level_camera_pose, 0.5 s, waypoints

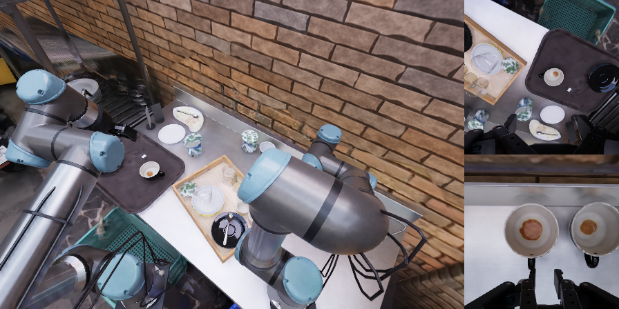R 332 871 533, 0 100 0, 79 0 -61, 30. L -357 565 517, 11 91 40, -97 1 24, 88. Camera 958, 0 79 62, 100 -1 0
R583718383500600500579500439030 L411641379511591540403501524088

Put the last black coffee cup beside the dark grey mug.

R615707355500600500579500439030 L416677389513599509443500582055
